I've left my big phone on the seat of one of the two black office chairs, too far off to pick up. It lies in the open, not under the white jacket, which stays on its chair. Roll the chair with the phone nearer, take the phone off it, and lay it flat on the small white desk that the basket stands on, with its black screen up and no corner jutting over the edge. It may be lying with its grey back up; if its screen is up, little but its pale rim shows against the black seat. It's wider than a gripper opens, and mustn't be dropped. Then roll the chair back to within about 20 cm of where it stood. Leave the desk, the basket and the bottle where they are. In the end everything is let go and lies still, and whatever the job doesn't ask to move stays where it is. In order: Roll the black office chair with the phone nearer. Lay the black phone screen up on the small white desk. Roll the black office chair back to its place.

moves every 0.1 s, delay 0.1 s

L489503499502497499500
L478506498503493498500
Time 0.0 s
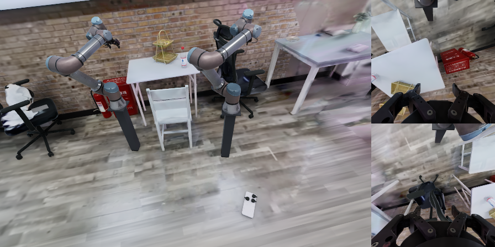C543 R613647653508586550401501514088 L316649693507588547401500516088

L457512496506487497500
L439516494509482495500
L420523492511475494500
L405527490514470493500
L396531487515466493500
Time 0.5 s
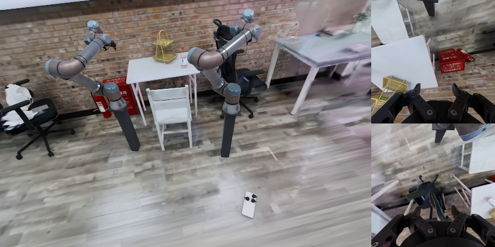C543 R613647653508586550401501514088 L300654692502584555400504498088

L390533484516464493500
L387534481517463493494
L386534478517463493494
L385534475517463494493
L385533473517463494490
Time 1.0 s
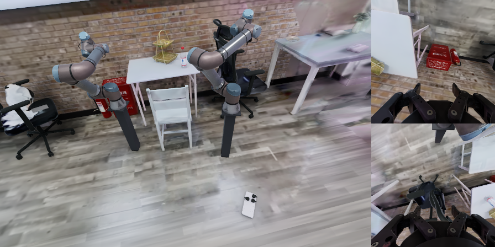C543 R613647653508586550401501514088 L270662688487575565407513466085

L385532470517463495500
L386532467517463495500
L386532465518463496500
L387532463518463496500
L388533461519463496500
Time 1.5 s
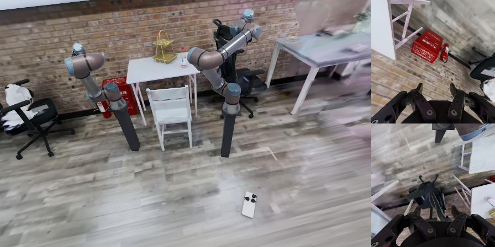C543 R613647653508586550401501514088 L232673679462563568429528435078

L389534460520464496500
L390536459521465497500
L391538458522465497500
L393540456522466498500
L394541455523466499500
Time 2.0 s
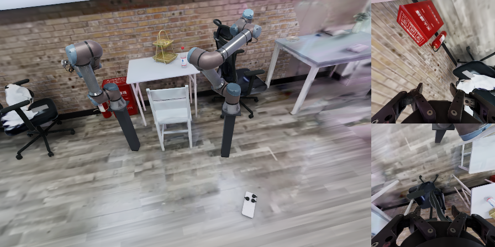C543 R613647653508586550401501514088 L199684668440551562458546422078

L395543454524467500494
L396545454524468500494
L397547453525469501493
L398549452525469502490
L399550451526469503500
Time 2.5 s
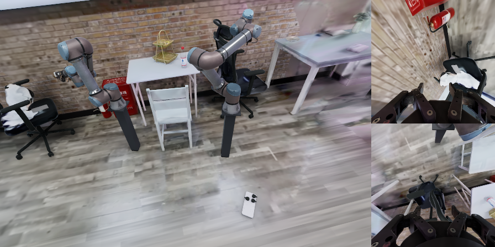C543 R613647653508586550401501514088 L170695657422538550482563425072

L400550450526469504500
L401551450527470505500
L401551449527470506500
L402551449528471507500
L403552448528471508500
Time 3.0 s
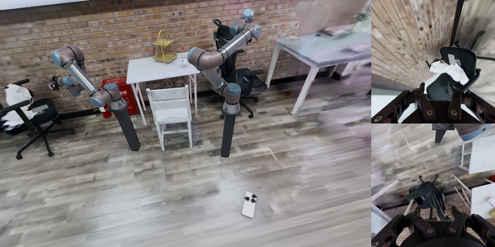C543 R613647653508586550401501514088 L140709642408523531501581442068

L403552448529472509500
L404553448529472510500
L405554447529472510500
L407554447529472510500
L415551449527474509495
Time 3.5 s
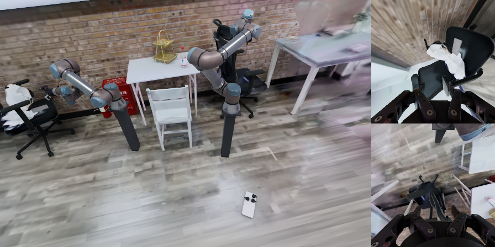C543 R613647653508586550401501514088 L110725628401509507506595470068

L422548452526476509495
L437540460521480507494
L450533467517484506490
L467523477512489504500
L480514485507493503500
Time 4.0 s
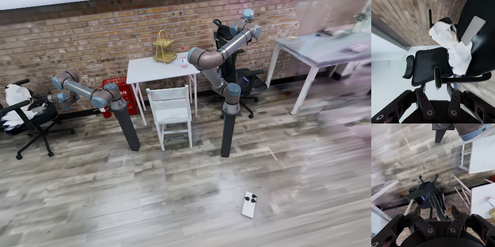C543 R613647653508586550401501514088 L088738615401501485502600495062

L489508491504496502500
L495505495
L498503497
L499502498
hold
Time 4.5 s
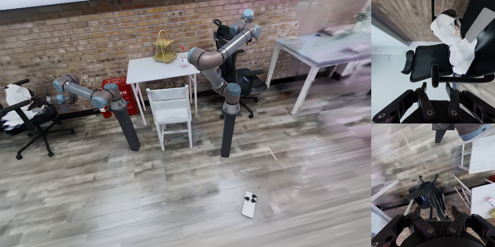C543 R613647653508586550401501514088 L084740612402500481500600500058

hold
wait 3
L491499502
L482499503
L475498504
L470498505
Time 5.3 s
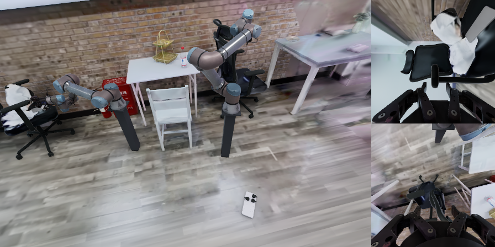C543 R613647653508586550401501514088 L082741612402500480500600500058

L476498504500501500460
L483499503500501500460
L491499502500501500460
L495499501
L498500501500500500460
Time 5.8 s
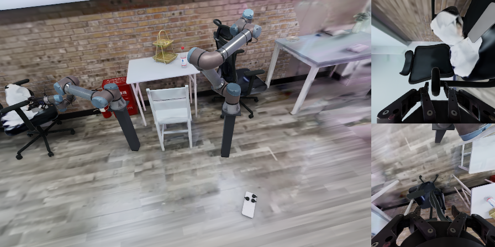C543 R613647653508586550401501514088 L076740613402500481500600500030

L499500500500500500470
L499501501500500499478
L500501501500500499480
L500501501500500499481
L500501501500500499482
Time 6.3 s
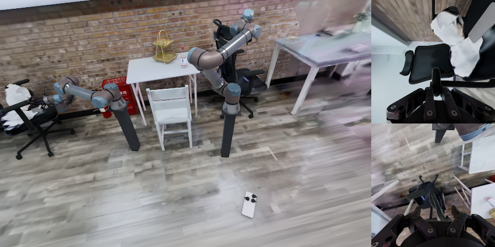C543 R613647653508586550401501514088 L076740613402500481500600500019

L500501501500500500482
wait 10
L502501499
L504501498
L506501496
L508501495
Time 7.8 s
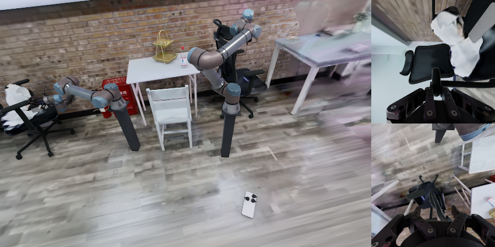C543 R613647653508586550401501514088 L076740613402500481500600500019

L510501493
L511501491
L512501490500501499490
L513501489
L514501489
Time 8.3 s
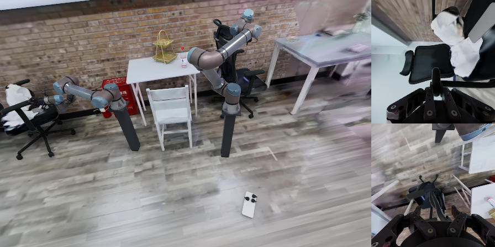C543 R613647653508586550401501514088 L079740611402500482500600500019

L515501488
L516501487
L517501487
L519500485
L520500485
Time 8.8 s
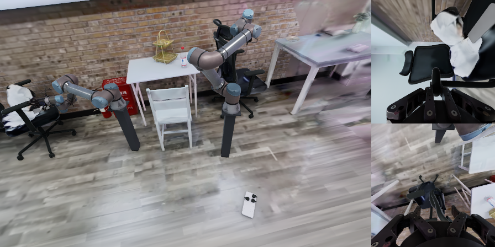C543 R613647653508586550401501514088 L083740608402500482500600500019

L521500484499501500490
L522500483
L523500482
L524501482
L525501481
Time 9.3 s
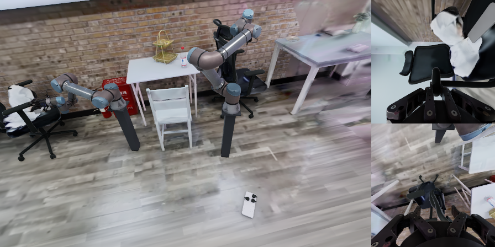C543 R613647653508586550401501514088 L089740604401500483500600500019

L526501480500501500490
L527501479
L528501478
L529500478
L530500477500501500490
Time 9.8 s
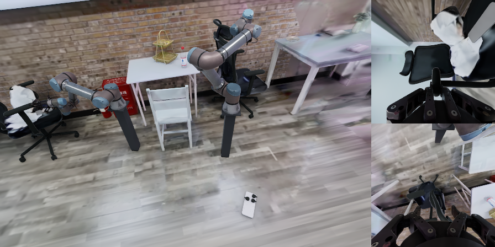C543 R613647653508586550401501514088 L096740598401500484500600500019

L531500477
L500500500500500500490
hold
L495500500
L494500504
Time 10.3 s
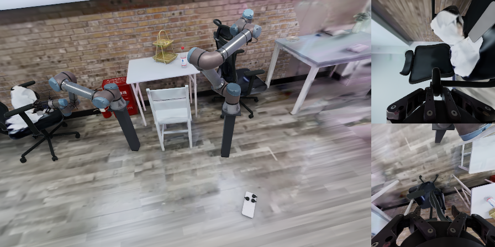C543 R613647653508586550401501514088 L099740595401500484500600500019

L496500504
L498500504
L499500503
L500500503
L500500503
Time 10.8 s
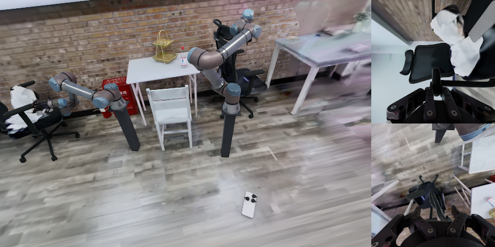C543 R613647653508586550401501514088 L098740595401500484500600500019

L502500501
L504500500
L506500498
L508500497
L509500494
L510500493
L511500491
L512500489
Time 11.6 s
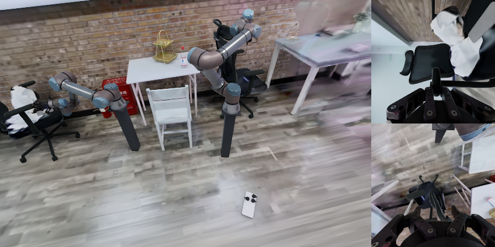C543 R613647653508586550401501514088 L101740595401500485500600500019

L513500488
L514500488500501500490
L516500487
L516500487
L517500486
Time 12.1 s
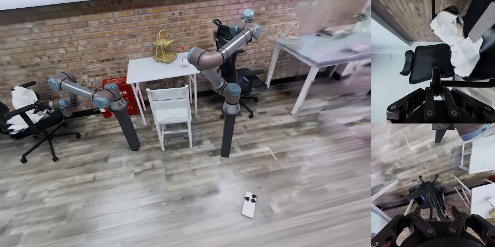C543 R613647653508586550401501514088 L104740592401500485500600500019

L518500485
L519500484
L520500484
L521500483500501500490
L522500482
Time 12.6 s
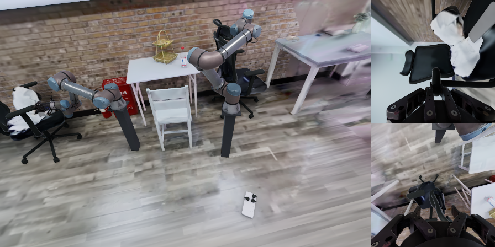C543 R613647653508586550401501514088 L109740589401499486500600500019

L523500482
L524500481
L525500480
L526500480500501499490
L527500479
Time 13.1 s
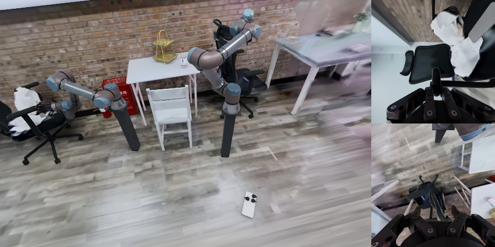C543 R613647653508586550401501514088 L116740583401499487499600500019

L528500478
L529500478
L529500477500501500490
L530500477
L530500477
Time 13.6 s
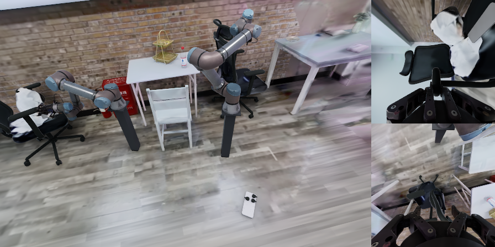C543 R613647653508586550401501514088 L124740578401500488500600500019

L531500477500501500490
L531500477
L531500476500502500490
L531500476
L531500476
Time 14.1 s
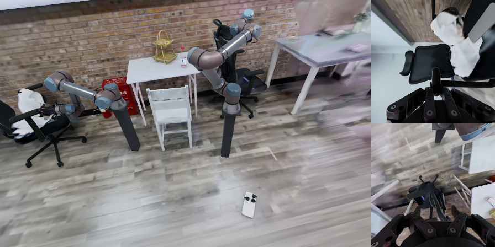C543 R613647653508586550401501514088 L133740571400500490500600500019

L531500477
L531500477500501499490
L531500477
L529500478
L528500478500501500490
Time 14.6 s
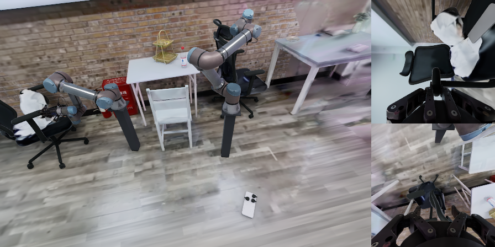C543 R613647653508586550401501514088 L141740565400500491500600500019

L521500484
L515500488
L509500493
L506500496
L504500497
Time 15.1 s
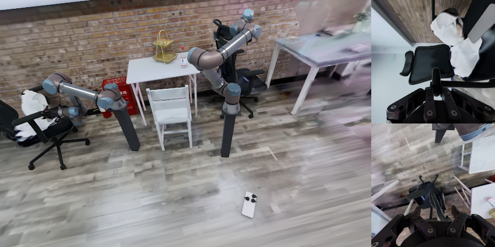C543 R613647653508586550401501514088 L146740561400500492500600500019

L503500498
L502500498
hold
hold
hold
L501500499500500500534
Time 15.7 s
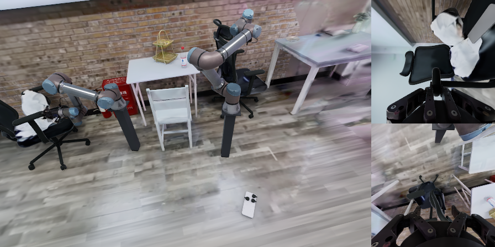C543 R613647653508586550401501514088 L147740561400500492500600500019

L501500499500500500534
L501500499500500500534
L501500499500500500534
L511499501500503500526
L521499502500506500512
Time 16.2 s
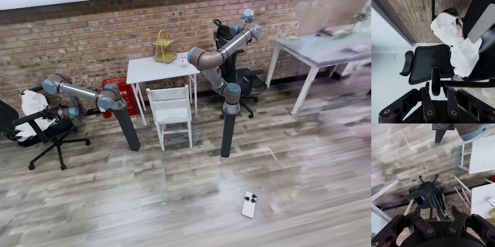C543 R613647653508586550401501514088 L147740561400500492500600500047

L540499504499511499500
L555499506499515498500
L551498520491516489500
L543497534484516481500
L515500555477515474500
